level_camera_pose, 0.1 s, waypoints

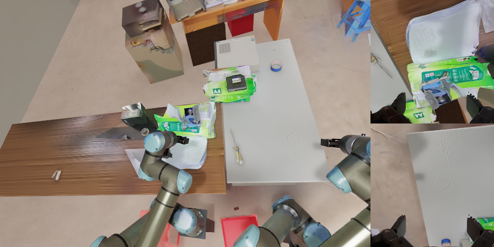R 439 934 346, 6 88 47, -99 0 14, 87. L -272 940 447, 5 88 47, -95 -10 30, 88. Camera 1359, -21 85 48, 97 24 0
R610734337506588547401500514087 L432735362505588547405490530088

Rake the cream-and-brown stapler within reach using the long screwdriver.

L452748367503591541440469574088
